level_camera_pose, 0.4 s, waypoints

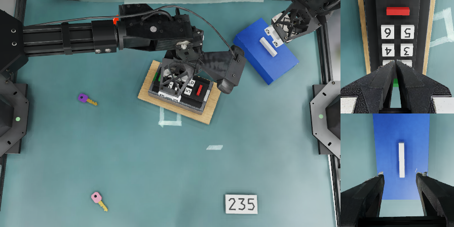R 251 629 330, -17 97 16, 81 5 58, 34. L 21 653 228, 3 100 -2, -36 -1 -93, 0. Camera 769, -1 98 21, 100 1 0
R563657332483597516581505558034 L505663307503600498464499407000

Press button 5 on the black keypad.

R563657333483597516581505558035 L507664306504600500465502406000
